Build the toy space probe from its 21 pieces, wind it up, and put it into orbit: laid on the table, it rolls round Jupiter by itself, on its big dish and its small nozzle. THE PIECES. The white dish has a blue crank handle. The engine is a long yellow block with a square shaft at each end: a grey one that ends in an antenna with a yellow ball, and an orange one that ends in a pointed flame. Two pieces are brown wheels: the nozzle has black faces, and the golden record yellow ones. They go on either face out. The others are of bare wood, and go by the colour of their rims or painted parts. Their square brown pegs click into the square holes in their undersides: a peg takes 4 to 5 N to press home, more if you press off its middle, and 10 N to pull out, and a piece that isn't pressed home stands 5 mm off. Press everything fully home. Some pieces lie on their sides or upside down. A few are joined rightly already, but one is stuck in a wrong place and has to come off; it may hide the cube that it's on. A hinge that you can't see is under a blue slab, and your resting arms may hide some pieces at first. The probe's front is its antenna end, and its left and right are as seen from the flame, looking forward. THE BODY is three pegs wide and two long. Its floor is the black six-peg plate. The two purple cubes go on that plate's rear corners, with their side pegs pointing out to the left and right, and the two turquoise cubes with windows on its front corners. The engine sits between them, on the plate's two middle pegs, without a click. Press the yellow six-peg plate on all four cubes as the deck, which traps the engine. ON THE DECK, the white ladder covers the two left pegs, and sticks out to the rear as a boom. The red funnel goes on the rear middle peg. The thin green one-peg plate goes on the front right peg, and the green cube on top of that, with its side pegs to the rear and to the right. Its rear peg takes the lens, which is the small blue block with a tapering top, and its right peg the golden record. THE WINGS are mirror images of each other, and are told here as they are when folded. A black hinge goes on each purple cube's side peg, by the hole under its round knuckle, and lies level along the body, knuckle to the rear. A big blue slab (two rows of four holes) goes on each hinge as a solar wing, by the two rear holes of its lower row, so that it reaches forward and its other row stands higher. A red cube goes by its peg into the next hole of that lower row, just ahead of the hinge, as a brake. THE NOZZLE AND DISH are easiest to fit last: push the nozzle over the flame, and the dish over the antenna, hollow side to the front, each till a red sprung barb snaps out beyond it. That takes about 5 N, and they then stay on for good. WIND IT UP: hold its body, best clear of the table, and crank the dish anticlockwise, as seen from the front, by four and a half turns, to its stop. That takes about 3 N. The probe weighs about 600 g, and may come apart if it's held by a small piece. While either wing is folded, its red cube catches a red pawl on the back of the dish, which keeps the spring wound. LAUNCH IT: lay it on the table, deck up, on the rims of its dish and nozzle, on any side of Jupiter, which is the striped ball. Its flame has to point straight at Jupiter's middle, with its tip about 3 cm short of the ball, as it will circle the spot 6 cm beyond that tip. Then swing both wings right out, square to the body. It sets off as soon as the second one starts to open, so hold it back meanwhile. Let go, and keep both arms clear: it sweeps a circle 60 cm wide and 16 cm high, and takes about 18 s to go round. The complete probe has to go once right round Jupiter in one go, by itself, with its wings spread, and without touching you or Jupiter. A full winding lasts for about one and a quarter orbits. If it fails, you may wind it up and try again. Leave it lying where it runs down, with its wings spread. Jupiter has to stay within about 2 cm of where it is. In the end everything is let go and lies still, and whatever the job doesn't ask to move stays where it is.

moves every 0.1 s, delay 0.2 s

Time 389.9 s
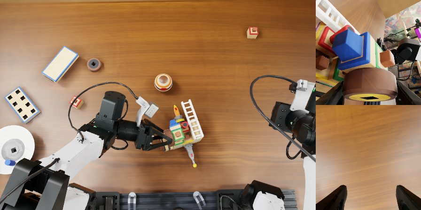C572 R586678305511587548598500478053 L506693287595528489519415450051

L500498497
hold
hold
hold
hold
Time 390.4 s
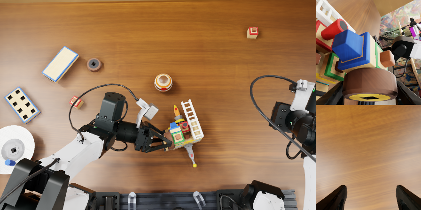C572 R586678305511587548598500478053 L506692286596526487516414451051

L500502501
L501504502
L502507503
L502510504499499501490
L502512504497499501490
L502512503496498502490
L501511503497499502490
L501510502497499502490
